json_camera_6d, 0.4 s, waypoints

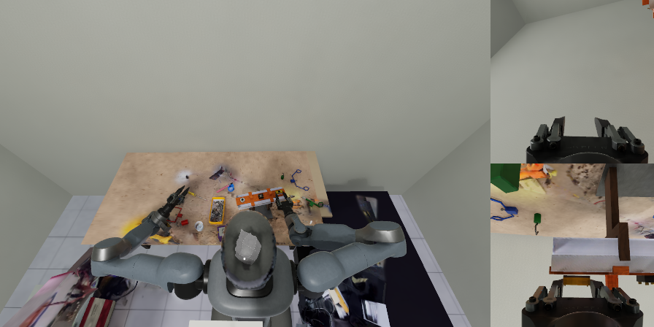R 204 176 1200, -19 -58 79, -98 17 -11, 39. L -335 138 1132, 66 -75 1, 31 28 91, 45. Camera 1254, -3 -62 -78
{"right": {"position": [0.204, 0.176, 1.200], "rotation": [0.070, 0.795, 0.602, -0.979, 0.171, -0.111], "gripper": 0.039}, "left": {"position": [-0.335, 0.138, 1.132], "rotation": [0.685, 0.595, -0.420, 0.310, 0.283, 0.908], "gripper": 0.045}}

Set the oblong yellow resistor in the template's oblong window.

{"right": {"position": [0.205, 0.180, 1.205], "rotation": [0.072, 0.797, 0.599, -0.979, 0.171, -0.110], "gripper": 0.000}, "left": {"position": [-0.335, 0.138, 1.132], "rotation": [0.685, 0.596, -0.420, 0.310, 0.283, 0.908], "gripper": 0.046}}
